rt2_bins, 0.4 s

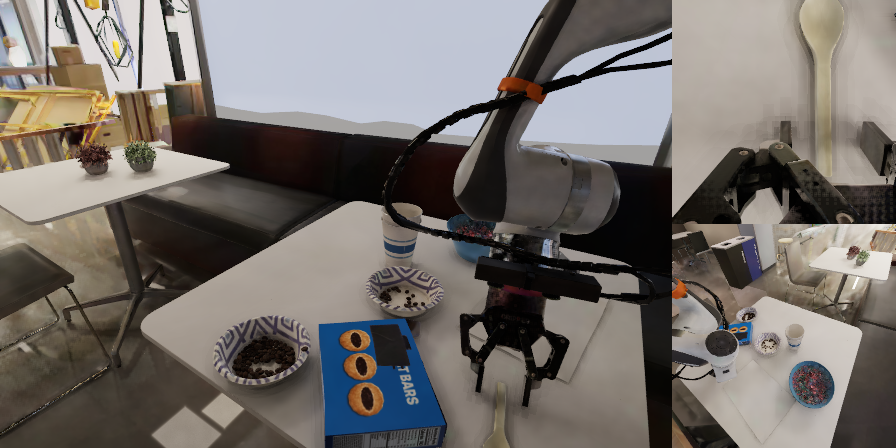R 360 83 12, -11 52 -85, 98 19 -1, 55. Camera 331 519 444, 53 -74 -42, -82 -57 -1

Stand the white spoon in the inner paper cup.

0 129 128 127 127 128 128 209
